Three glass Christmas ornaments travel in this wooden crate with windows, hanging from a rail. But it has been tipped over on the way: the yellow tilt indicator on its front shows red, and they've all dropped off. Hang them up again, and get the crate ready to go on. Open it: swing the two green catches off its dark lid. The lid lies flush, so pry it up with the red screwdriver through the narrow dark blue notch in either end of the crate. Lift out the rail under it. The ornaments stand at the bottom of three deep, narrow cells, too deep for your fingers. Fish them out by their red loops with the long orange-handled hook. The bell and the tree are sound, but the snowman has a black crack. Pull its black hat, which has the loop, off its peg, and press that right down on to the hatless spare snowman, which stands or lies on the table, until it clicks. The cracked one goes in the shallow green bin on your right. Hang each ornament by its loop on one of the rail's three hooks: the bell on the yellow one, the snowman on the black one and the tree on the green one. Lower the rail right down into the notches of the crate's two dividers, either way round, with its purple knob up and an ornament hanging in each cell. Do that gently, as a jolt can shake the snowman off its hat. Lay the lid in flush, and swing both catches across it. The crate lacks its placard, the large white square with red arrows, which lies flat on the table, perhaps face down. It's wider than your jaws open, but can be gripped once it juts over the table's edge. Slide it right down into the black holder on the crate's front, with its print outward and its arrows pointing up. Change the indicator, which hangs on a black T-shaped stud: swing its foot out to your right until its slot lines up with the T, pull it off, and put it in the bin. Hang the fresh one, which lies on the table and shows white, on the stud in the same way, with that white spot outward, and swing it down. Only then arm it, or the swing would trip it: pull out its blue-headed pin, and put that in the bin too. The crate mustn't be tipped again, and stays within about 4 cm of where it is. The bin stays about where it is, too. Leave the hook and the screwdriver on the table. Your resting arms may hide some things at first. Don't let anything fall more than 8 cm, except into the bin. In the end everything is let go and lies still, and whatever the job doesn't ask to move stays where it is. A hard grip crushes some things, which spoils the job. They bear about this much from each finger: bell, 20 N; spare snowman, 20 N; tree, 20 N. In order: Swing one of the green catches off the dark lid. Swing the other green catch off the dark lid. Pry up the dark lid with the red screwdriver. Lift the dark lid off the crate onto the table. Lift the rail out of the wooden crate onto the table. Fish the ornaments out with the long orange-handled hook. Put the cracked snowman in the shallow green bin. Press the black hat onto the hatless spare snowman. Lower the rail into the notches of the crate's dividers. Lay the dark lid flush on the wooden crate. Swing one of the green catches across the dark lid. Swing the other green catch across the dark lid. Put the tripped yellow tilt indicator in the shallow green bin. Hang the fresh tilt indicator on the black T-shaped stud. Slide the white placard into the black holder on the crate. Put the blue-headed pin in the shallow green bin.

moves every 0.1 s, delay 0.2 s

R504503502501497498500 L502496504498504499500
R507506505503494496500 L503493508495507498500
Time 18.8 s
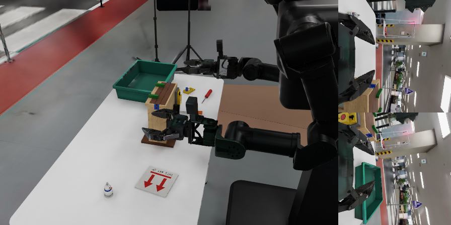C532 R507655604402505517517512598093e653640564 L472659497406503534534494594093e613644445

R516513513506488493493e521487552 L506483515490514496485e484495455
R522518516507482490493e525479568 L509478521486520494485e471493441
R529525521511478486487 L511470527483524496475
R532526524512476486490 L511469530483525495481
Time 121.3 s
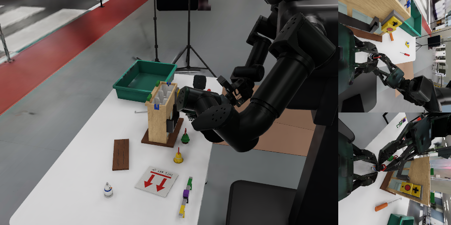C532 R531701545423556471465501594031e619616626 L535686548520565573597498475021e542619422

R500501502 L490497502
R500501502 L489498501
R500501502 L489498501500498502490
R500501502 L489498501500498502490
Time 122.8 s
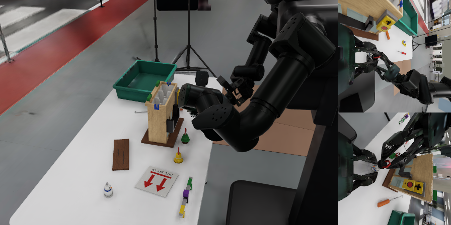C532 R533701549423558473466499594031e621613628 L537682547522564574596498474020e542616418

R506464525499500500490 L466481457500494503490
R490475540499501499490 L461489454501493504490
R476479550501503501490 L459498450500492503490
R472479549501503501490 L457501450499491502490
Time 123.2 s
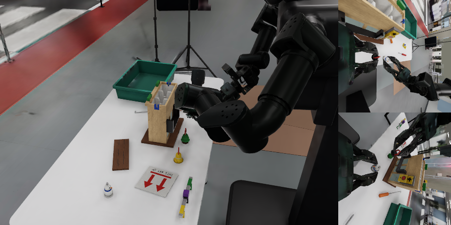C532 R537689559425560473467501594031e626601634 L529675531518563575597498477020e546608407

R469481547500503500490 L456503450499490502490
R465480547501503501490 L456503451499490502490
R462479543501502501490 L456505450499490502490
R460479541501502500490 L455504451499490503490e514489487
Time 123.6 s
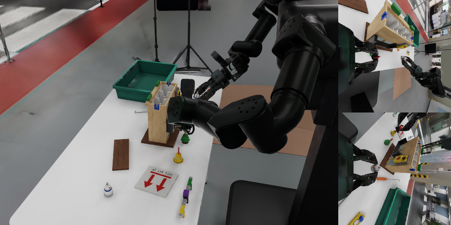C532 R526684579424561477472500596031e627591638 L516676512511564576599498488020e552599398

R455479538501503501490 L455505450499490502490
R452480536501503501490 L456505451499489502490
R450484531500502501490 L455506450499489502490
R447485529500502501490e479517496 L456506451499489502490
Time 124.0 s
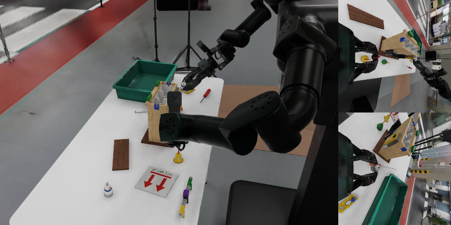C532 R511678596425564482476500597031e624589638 L501678494501564577600498500020e556595393

R447491528e475522494 L455506450499489503490
R448497527499502501490 L456505450499489503490
R452508529 L456504449499488502490
R450508529500502501490 L457504449499489502490
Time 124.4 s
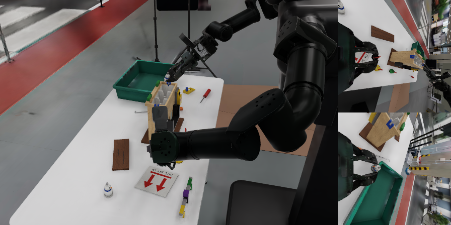C532 R489677612425565484479499598031e612596636 L485681473490564577599498515021e557594392

R456516531 L457503450499489502490
R459519531 L458502451499488502490
R466525532 L458500450499488502490
R470526531499501500490 L458499449499489503490
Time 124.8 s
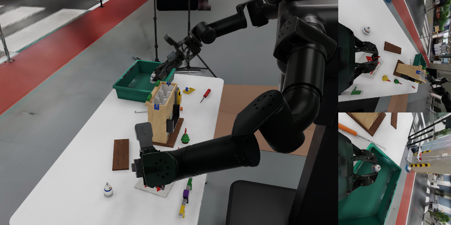C532 R474684624425565486481499598031e600603631 L473683457481564574596498527021e556596393

R479519521 L460498452499489503490
R485511512 L463497455499489502490
R491504502 L471495467499492503490e494513510
R495501497 L477494476500494503490e496511508
